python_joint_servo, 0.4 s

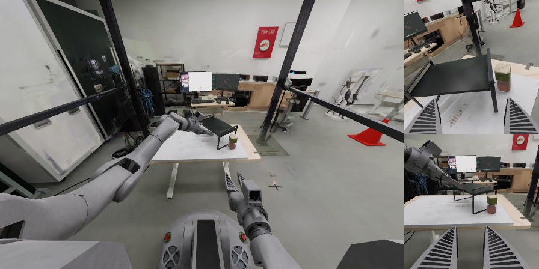R joints -133 -7 -22 -149 -12 -13 -16, 233 -121 219, 96 3 -29, 3 -100 0, 47. L joints 31 15 30 -81 1 41 -33, 633 -15 235, 67 -54 -51, -72 -64 -26, 119. Base. Camera -115 23 673, 84 0 -55, 0 -100 0
right.servo_j([-2.326, -0.114, -0.384, -2.595, -0.213, -0.223, -0.271])
right.gripper.move(0.047)
left.servo_j([0.543, 0.269, 0.517, -1.413, 0.013, 0.711, -0.581])
left.gripper.move(0.119)
base.move(0.000, 0.000, 0.000)

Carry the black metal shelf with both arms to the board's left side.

base.move(0.020, 0.003, -0.006)
